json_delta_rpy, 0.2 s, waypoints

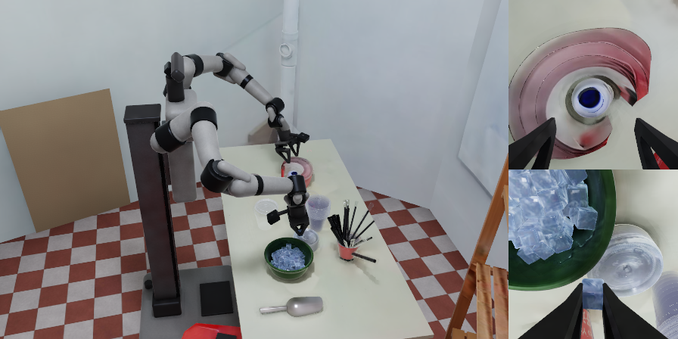R 396 -300 105, 14 0 -99, 4 100 1, 15. L 457 161 126, 28 -25 -93, -66 -75 0, 66. Camera 63 -1591 1285, 11 82 -56, 99 -13 0

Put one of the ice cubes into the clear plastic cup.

{"right": {"position": {"x": -11.3, "y": 65.9, "z": 7.7}, "rotation": {"roll": 1.6, "pitch": -1.9, "yaw": -4.0}, "grip": 0.10}, "left": {"position": {"x": 0.1, "y": -0.2, "z": 0.1}}}
